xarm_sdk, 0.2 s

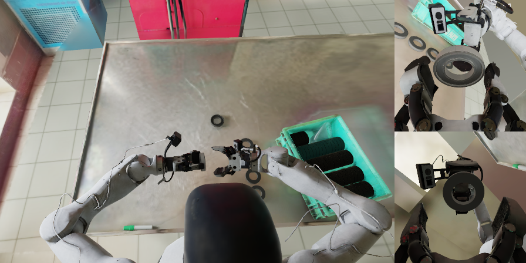R 400 -38 231, 18 96 -22, -70 -4 -72, 101. L 399 11 227, 6 -100 -4, -70 -7 71, 75. Camera 72 38 1096, 47 -2 -88, -6 -100 -1
right.set_servo_cartesian([400.3, -37.6, 230.6, -107.4, 41.3, -22.1])
right.set_gripper_position(716)
left.set_servo_cartesian([399.5, 10.8, 227.2, 93.3, -44.4, 0.9])
left.set_gripper_position(528)

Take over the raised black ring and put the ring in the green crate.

right.set_servo_cartesian([396.2, -16.8, 232.8, -106.9, 41.8, -21.1])
right.set_gripper_position(718)
left.set_servo_cartesian([396.3, -3.6, 235.1, 89.6, -44.7, 3.4])
left.set_gripper_position(424)
